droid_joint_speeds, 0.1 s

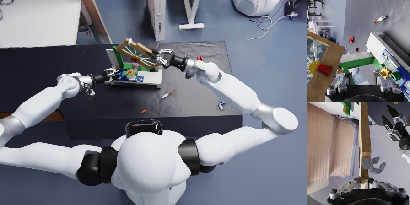R joints 6 18 -37 120 -101 -3 15, 480 -31 454, 44 89 6, -88 45 -13, 12. L joints 97 25 -47 -114 9 -23 -5, 487 127 263, 44 -75 -49, -17 47 -87, 45. Camera -28 -21 1167, 34 -2 -94, -9 -100 -1

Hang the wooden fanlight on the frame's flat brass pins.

[0.41, 0.30, 0.11, -0.20, -0.19, 0.58, -0.05, 1.00, 0.10, 0.10, -0.05, 0.26, -0.52, -0.18, 0.08, 0.49]
